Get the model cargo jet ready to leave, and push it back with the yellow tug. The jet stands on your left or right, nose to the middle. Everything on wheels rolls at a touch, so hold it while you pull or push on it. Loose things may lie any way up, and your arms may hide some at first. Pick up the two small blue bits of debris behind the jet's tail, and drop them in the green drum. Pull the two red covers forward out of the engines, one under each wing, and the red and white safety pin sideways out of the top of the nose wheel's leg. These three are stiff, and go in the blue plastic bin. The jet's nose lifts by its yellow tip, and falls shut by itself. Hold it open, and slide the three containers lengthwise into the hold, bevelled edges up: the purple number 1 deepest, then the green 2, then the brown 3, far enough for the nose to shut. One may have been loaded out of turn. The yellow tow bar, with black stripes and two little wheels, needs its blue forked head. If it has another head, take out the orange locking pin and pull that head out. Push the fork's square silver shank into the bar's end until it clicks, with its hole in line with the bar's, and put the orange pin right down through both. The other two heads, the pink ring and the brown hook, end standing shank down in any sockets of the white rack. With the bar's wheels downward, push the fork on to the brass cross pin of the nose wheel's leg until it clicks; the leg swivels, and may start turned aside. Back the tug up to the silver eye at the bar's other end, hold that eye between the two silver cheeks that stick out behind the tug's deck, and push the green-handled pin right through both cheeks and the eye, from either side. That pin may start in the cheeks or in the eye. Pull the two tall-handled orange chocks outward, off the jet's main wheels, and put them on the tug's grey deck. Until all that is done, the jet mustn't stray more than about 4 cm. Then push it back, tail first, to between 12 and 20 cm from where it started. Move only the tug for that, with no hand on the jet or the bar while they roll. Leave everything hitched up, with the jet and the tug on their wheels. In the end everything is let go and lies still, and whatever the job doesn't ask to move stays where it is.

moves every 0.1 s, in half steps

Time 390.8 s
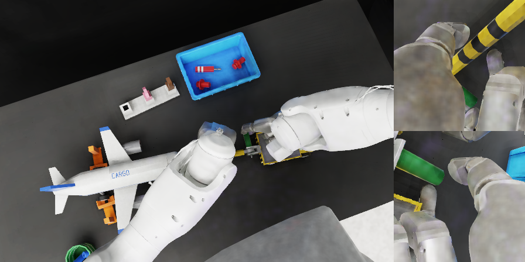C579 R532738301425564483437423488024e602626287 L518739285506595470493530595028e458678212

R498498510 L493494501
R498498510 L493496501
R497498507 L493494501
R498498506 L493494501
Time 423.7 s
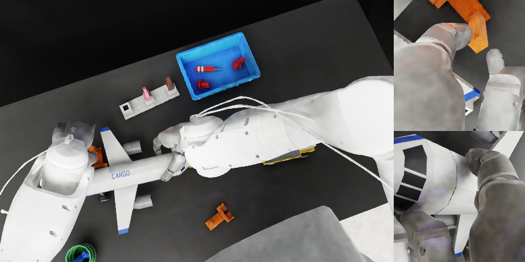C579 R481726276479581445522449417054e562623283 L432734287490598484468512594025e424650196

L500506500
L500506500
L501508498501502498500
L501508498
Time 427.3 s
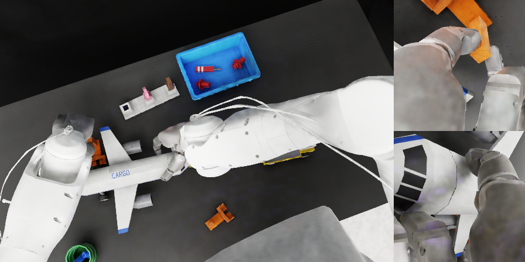C579 R480726276479581445522449416054e562623283 L430737293490598484471512595010e427651202

L499500508
L499500506
hold
hold
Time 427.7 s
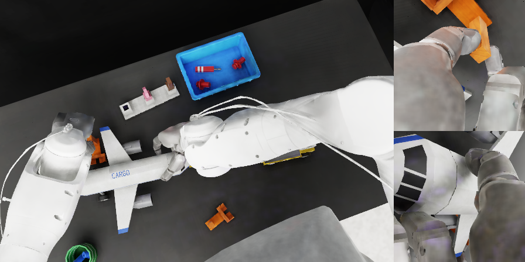C579 R480726276479581445522449416054e562623283 L430737293490598484471512595010e427651202

hold
hold
R500500500500500500524 L500488500500500500490
R500500500500500500524 L498476499
R499500502500500500511 L496472500
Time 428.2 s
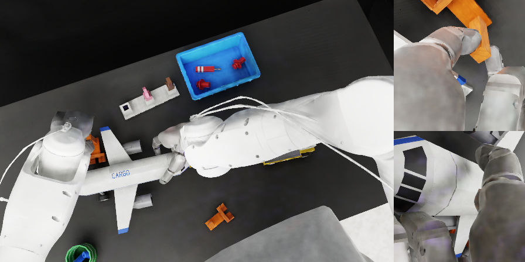C579 R481726276479581445522449417071e562623283 L430734293490598484471512595010e426650202

L496474500
L496476500
R501494503 L496476500
R502490505 L497474501
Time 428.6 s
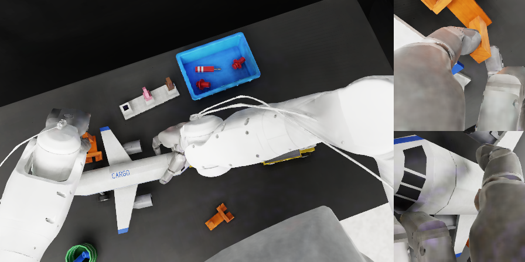C579 R481726276479581445522449417072e563622284 L430728294490598484471512595010e425648201

R501490509 L498476499
R501490507 L496480498
R501490507 L496482500
R501492507 L498484499
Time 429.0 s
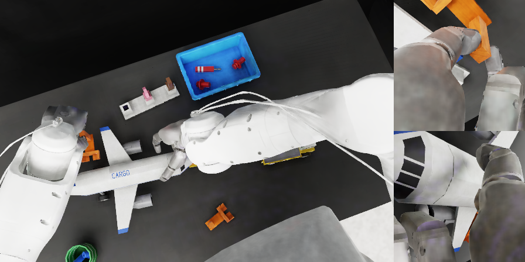C579 R481724277479581445522449417072e563621284 L429724294490598484471512595010e424646200

R502494505 L498486499
R502494505 L498486499
R502494505 L500486500
R502494505 L498488499
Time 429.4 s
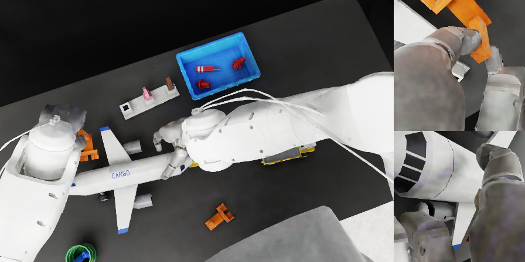C579 R482723278479581445522449417072e564620284 L429721294490598484471512595010e423645199

R500496504 L498494499
R501490507 L498486499
R503482512 L497476501
R504480515 L496472500
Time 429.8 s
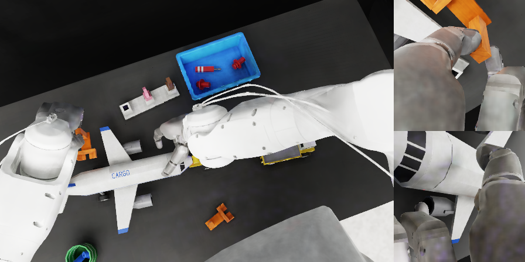C579 R482720280479581445522449417072e565619284 L429717294490598484471512595010e423644199

R502488510 L498482499
R501496503 L498494499
hold
hold
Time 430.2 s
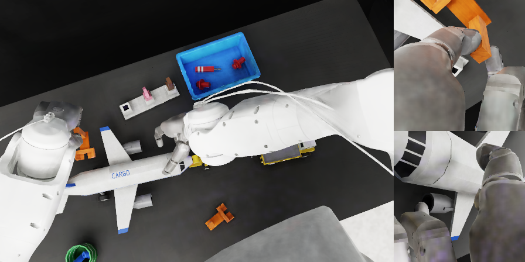C579 R483719280479581445522449417072e566618284 L428716294490598484471512595010e422643198

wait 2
R497498501501498503500e502500501
R497494501502492505500e507502503
R498490499505484509500e514504504
R498488495505478513500e519506506
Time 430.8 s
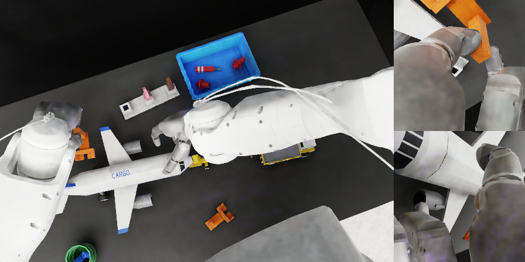C579 R482717281480581446532453418072e568618285 L428716294490598484471512595010e422643198

R501486492506472516500e525506507
R504484491508466517500e531508509
R509480489510462517500e534510508
R517482486512458518500e538508508
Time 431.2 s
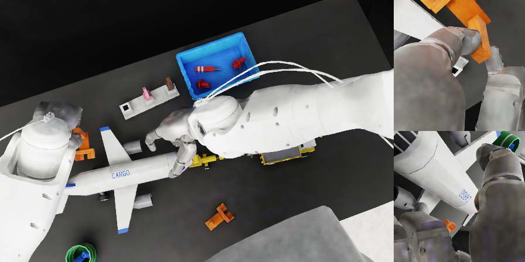C579 R483713278484583446560465428072e575620287 L428716294490598484471512595010e422643198

R522484485511456516500e539510506
R528486486512458514500e539510506
R536490487512458512500e540508504
R542494488511460509500e540510504
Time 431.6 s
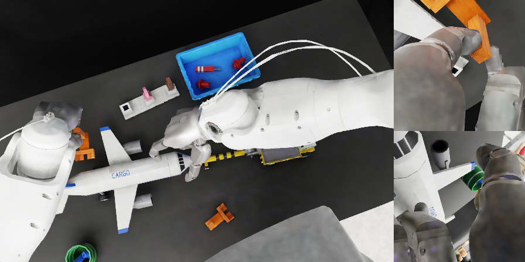C579 R490710275492587451584479450072e583622288 L428716294490598484471512595009e422643198

R543496490510464507500e536510502
R542500494512466503500e532508501
R538502497510470502500e529508499
R533502499508478501500e524506500
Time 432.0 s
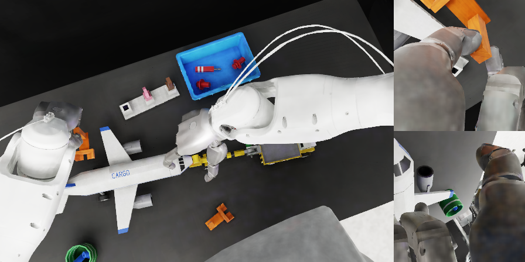C579 R498710274501590457594485470072e590623288 L428716294490598484471512595009e422643198

R526504500507484499500e518504499
R517502501503490499500e509502499
R507502499e504500500
hold
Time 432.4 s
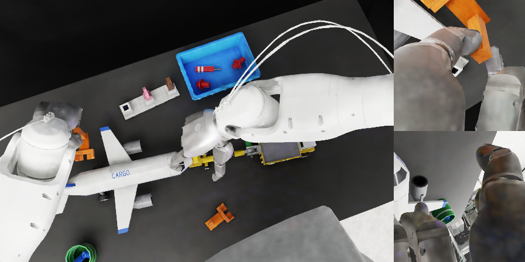C579 R501710273504591459596485476072e592624288 L428716294490598484471512595009e422643198

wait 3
R500504496502496501500e498500499
R501514483507486503500e493504501
R503524462511472505500e485510500
R506534446512460507500e478516501
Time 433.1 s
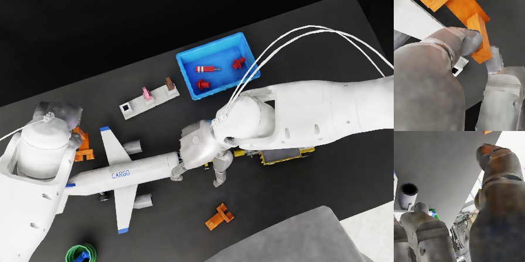C579 R502714268507594466599489491072e589625288 L428716294490598484471512595009e422643198

R509540434513450510500e471520501
R515542426515442511500e470522500
R521542422514438513500e468522497
R524540423510438511500e468522497
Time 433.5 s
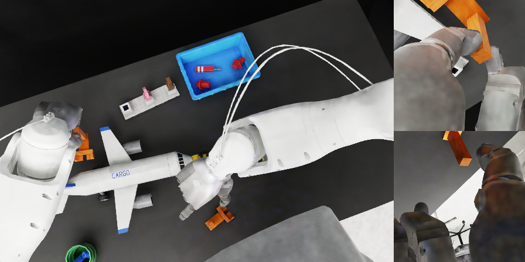C579 R506723252510598481594497534072e583630288 L428716294490598484471512595009e422643198

R526536430509442510500e471522496
R525530443509450510500e477518497
R521522457506462507500e482514497
R513512475503478503500e490508498
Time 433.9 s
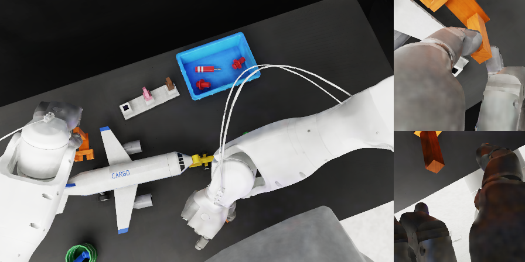C579 R511729241509599490578499563072e578633287 L428716294490598484471512595009e422643198

R506504492500492500500e496502498
hold
hold
hold
hold
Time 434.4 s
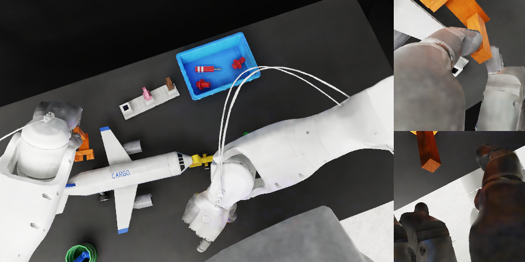C579 R511730241509599490576499565072e578634287 L428716294490598484471512595009e422643198

R498506499500502500475
R498510499500502500475
R500512500500500500492e477484499
R499510502e470476498
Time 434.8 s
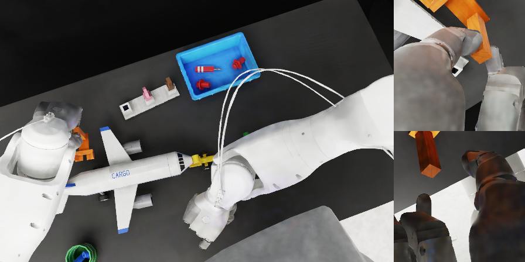C579 R511732240509599490576499564048e575633287 L428716294490598484471512595009e422643198

R497508503502500501478
R497508501501502503478
R498508499499502502493
R499508502e479488498
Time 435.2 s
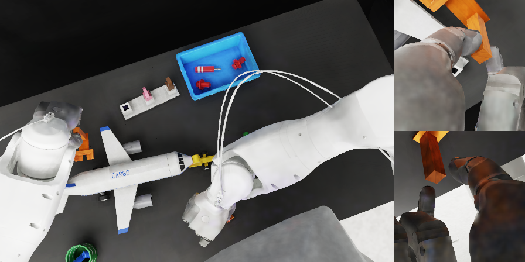C579 R511734241508599490577500564026e573633286 L428716294490598484471512595009e422643198

R499506502e476484496
R497504503
R498506499
R498508499
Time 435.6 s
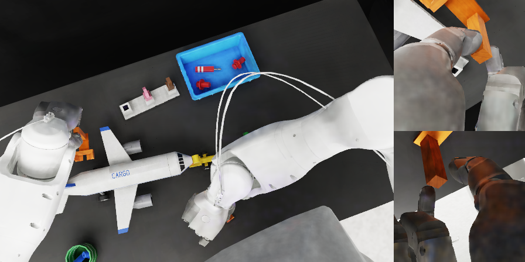C579 R511735241508599490577500564026e570631286 L428716294490598484471512595009e422643198

R497508501
R500508500
R500508500e488496497
R497506501e486494496
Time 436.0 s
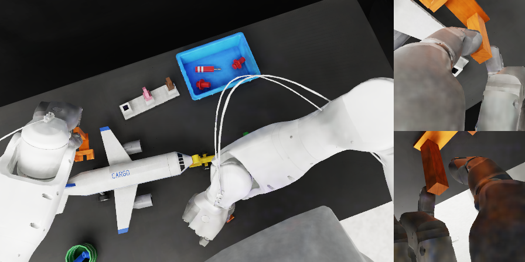C579 R511737241509599489577500564026e569632285 L428716294490598484471512595009e422643198

R497504501
R500502500502502501474
R500500500502502501474
R499500502500500500493
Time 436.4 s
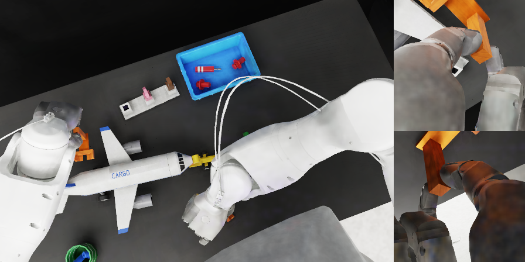C579 R510737241508599490577500563010e569632285 L428716294490598484471512595009e422643198

R499500502500500500493
R499500502500500500493
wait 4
R496494500500504500493e508502501
R488480503497516503493e534508508
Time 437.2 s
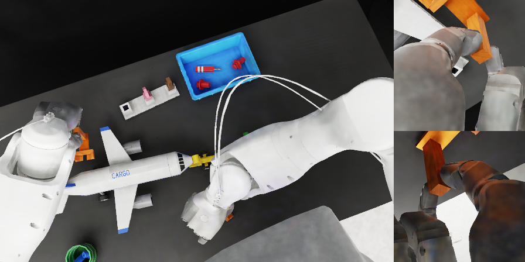C579 R509735241507599489579501561010e572632286 L428716294490598484471512595009e422643198

R479462513492530508493e569518512
R476444531489540510493e596522511
R482432553492546509493e611524504
R493428573494550508493e618522494
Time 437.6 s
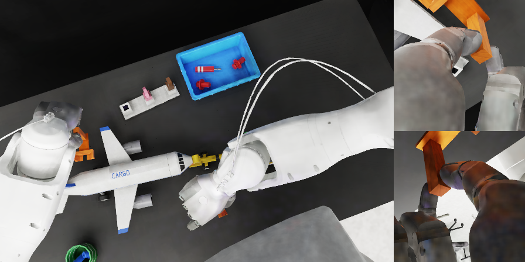C579 R504722249495598482594511534010e591636287 L428716294490598484471512595009e422643198

R507432586497548507493e616518484
R519442587500542504493e601512478
R525454574501534503493e579506478
R520474545502520501493e548502484
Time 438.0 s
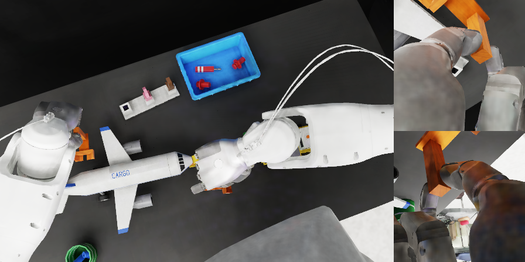C579 R508710265487598484599514507010e610639283 L428716294490598484471512595009e422643198

R508492517502508501493e518500495
hold
hold
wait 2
R498500499e500502500
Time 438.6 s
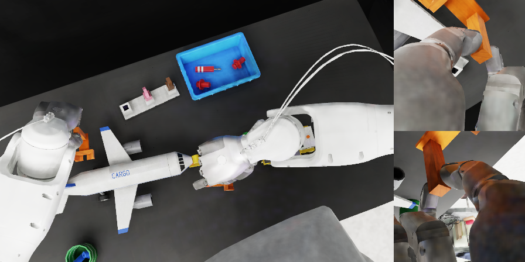C579 R508710266486598485599514505010e612639282 L428716294490598484471512595009e422643198

R493498497497504501493e502510496
R485496496496510505493e505524493
R479494493494514508493e507534488
R476492494492518509493e509542484
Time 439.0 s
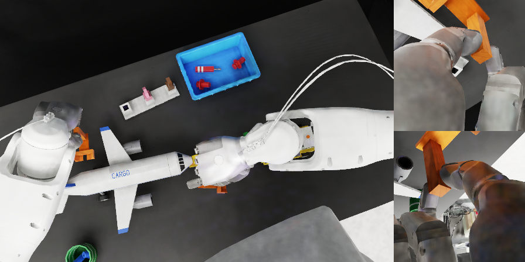C579 R504708265480597483598520496010e613645280 L428716294490598484471512595009e422643198

R474490500490522509493e511550479
R478490506490528509493e514554471
R486494513488532508493e519558465
R494496524487536505493e523558457
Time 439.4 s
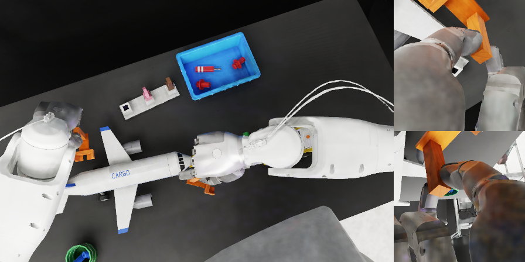C579 R499705268469593482593525472010e617656273 L428716294490598484471512595009e422643198

R505502533488540503493e525556452
R519510543488542502493e530552445
R535518550488544497493e532548442
R552526555488546493493e534542436
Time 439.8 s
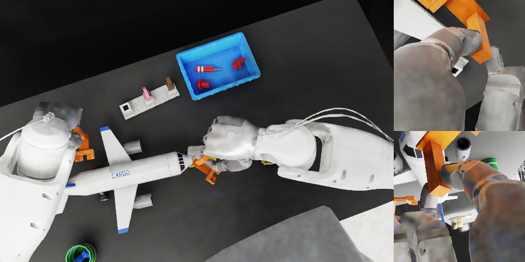C579 R505707279463592486578522441010e624667261 L428716294490598484471512595009e422643198

R567532557489548491493e535534434
R582540553490546487493e537526433
R594544549492544483493e537518435
R603544544495542482493e536510437
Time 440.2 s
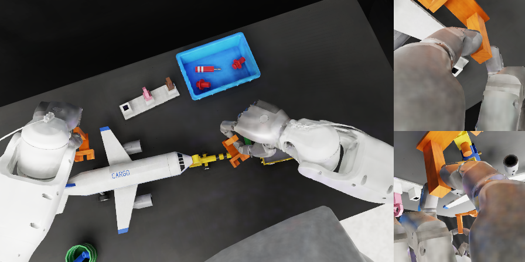C579 R523715292469595493553511416010e631672248 L428716294490598484471512595009e422643198

R606542537495538481493e532504440
R606538528493534480493e529500447
R600534521495530481493e527496453
R590528515496526483493e522494459
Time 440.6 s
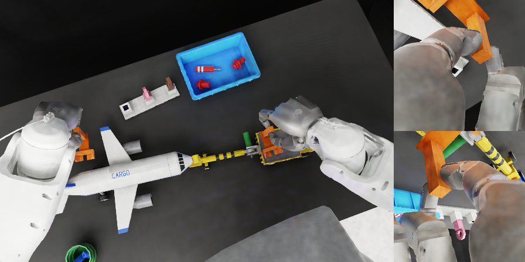C579 R545722299481598497531503405010e637672237 L428716294490598484471512595009e422643198

R574522510497520486493e518494469
R553516503498514488493e512494477
R530508500499508493493e507496488
R511504500e502498494
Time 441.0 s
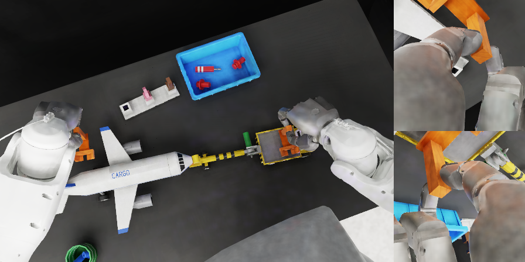C579 R555724300487599497523500403010e640671232 L428716294490598484471512595009e422643198

hold
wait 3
R504508500503500499493
R507514499505502498493
R505512498
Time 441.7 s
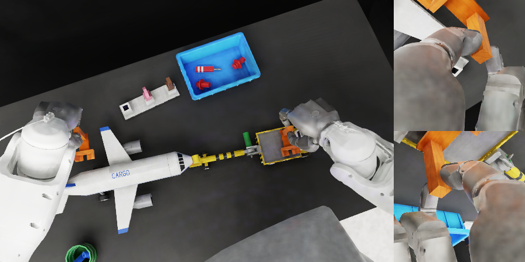C579 R556726300488599499522502402010e640671232 L428716294490598484471512595009e422643198

R502510501
R500512500
R500508500
R500502500502500501523
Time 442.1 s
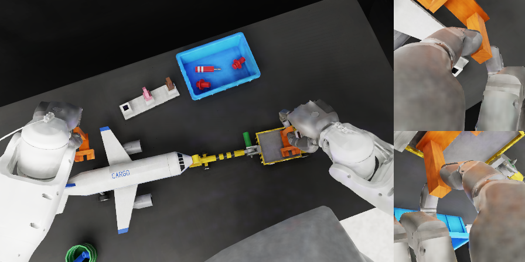C579 R556728300489599500522502402012e640671231 L428716294490598484471512595009e422643198

R498500499502500501523
R498502499500500500514
R500500500
hold
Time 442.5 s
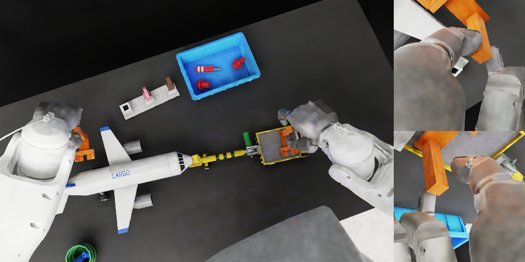C579 R556728300488599500522503402028e640671231 L428716294490598484471512595008e422643198

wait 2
R503490499
R503478499
R502482501
R500484500
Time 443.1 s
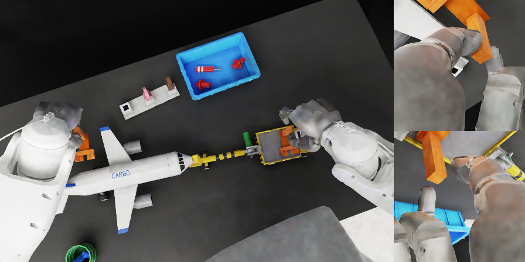C579 R556724300488599500522503402028e641670231 L428716294490598484471512595008e422643198

R501478498
R503488499
hold
hold
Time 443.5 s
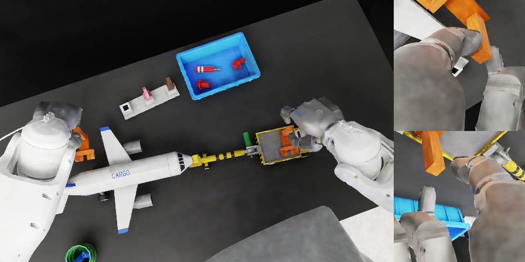C579 R556722300488599500522503402028e641670231 L428716294490598484471512595008e423643199

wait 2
L531496513503510499494e503498508
L613480540511538496494e509490534
L711462556518570495494e521476563
L773450539519592495494e531462585
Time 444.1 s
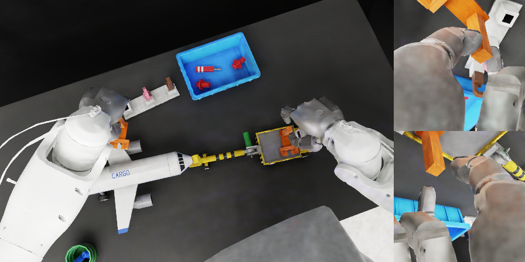C579 R556722300488599500522503402028e641670231 L461711301489599497509504599008e426639208

L792454489514606497494e540446594
L763466435509608504494e547434588
L701484402505596509494e549432573
L631500398500576511494e542442553
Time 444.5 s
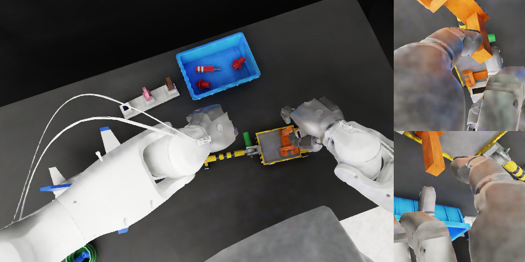C579 R556722300488599500522503402028e641670231 L511706286489599510575501566008e434627224

L567504431499546508494e529464530
L522500475499516502494e510486511
L503498497
hold
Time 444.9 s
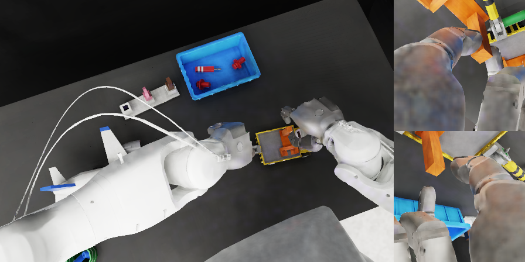C579 R556722300488599500522503402028e641670231 L517706280489599511583503555008e438624228

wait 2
L518536479499514502494e513510514
L550610426496542505494e546532539
L566652376490564502494e568548553
L552614390491554501494e559540541
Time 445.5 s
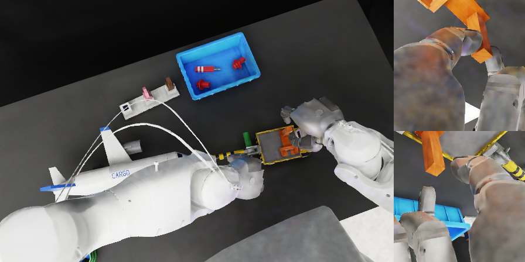C579 R556722300488599500522503402028e641670231 L526728263490599511596507526008e446629234

L522546449496522500494e526518516
L506508492
hold
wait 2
L497508501501500494494
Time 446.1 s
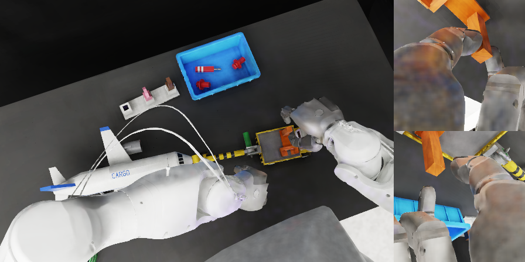C579 R556722300488599500522503402028e641670231 L528732259492599510598506520008e449631236

L496514500500500489494
L494516499500500489494e508490506
L496514500500500489494e515484511
L497510503501500492494
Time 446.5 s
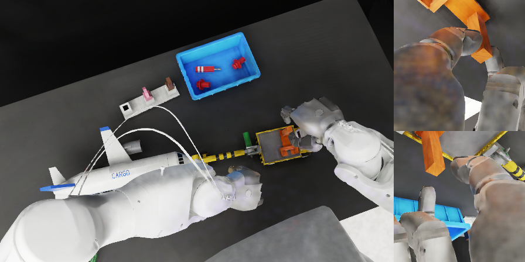C579 R556722300488599500522503402028e641670231 L527735259500599511598498520008e450631237

L496510500501500494494
L498506499500500496523e508492506
L500502500500500500523e511488509
L501498503502502501514
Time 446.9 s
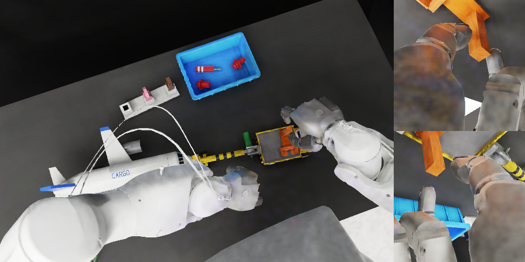C579 R556722300488599500522503402028e641670231 L527736259502599511598496520025e451630237

hold
hold
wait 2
L498488499
L499476497
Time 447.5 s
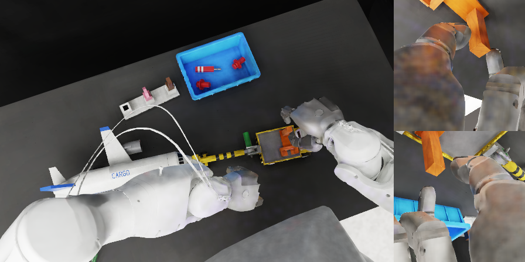C579 R556722300488599500522503402028e641670231 L527734259503599511598495519025e450629237

L498482499
L498484499e515468511
L498478499e517460512
L501486503
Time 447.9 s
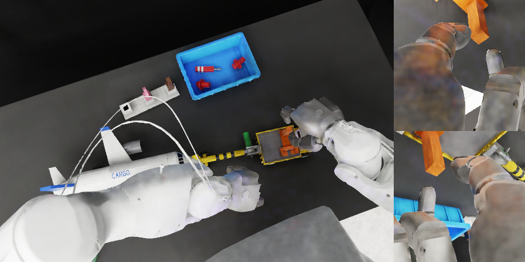C579 R556722300488599500522503402028e641670231 L526730259502599511598496520025e451623238

hold
hold
hold
L498498499498498499500e496502498
L493496495495492496500e482506490
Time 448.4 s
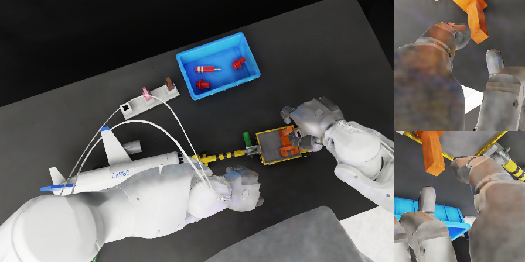C579 R556722300488599500522503402028e641670231 L526730259503599510598495521025e450623237

L486494492495486491500e464512478
L480490491492478488500e448518464
L472486488491472485500e436522451
L464484487490468483500e431524438
